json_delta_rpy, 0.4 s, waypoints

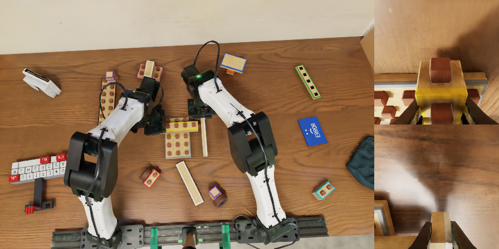R 407 -68 39, -3 -3 -100, -1 -100 3, 16. L 370 82 44, 0 -27 -96, 100 2 -1, 31. Camera 48 -5 911, 35 0 -94, -4 -100 -1

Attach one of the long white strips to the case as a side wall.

{"right": {"position": {"x": 2.7, "y": 4.3, "z": 9.2}, "rotation": {"roll": 0.3, "pitch": -1.4, "yaw": 1.1}, "grip": 0.01}, "left": {"position": {"x": -13.2, "y": -24.1, "z": -5.3}, "rotation": {"roll": -4.4, "pitch": 2.8, "yaw": -2.6}, "grip": 0.00}}
